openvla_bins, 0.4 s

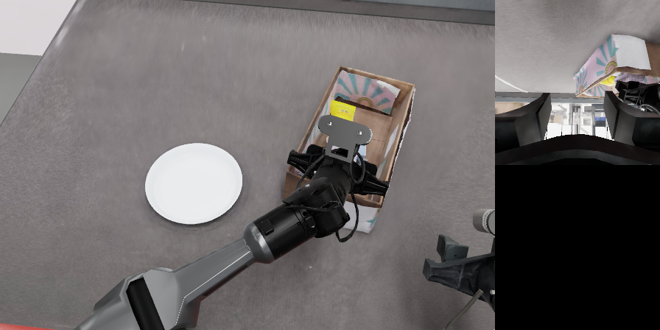R 300 107 560, 9 -28 96, -99 -8 7, 64. L 173 -12 743, 35 -29 89, -91 -33 25, 65. Camera 704, 0 -59 -81

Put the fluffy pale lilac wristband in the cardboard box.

128 128 128 128 128 128 190 124 116 106 131 131 126 195
